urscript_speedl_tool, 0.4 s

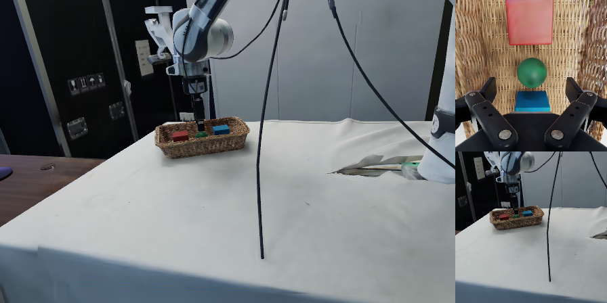R -115 279 921, -1 100 2, -17 -2 98, 84. Camera 350, -3 38 93, 100 9 0

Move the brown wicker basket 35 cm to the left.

speedl(in_tool([0.002, -0.102, -0.085, -0.42, 0.00, 0.01]), a=5)
rq_move(93)
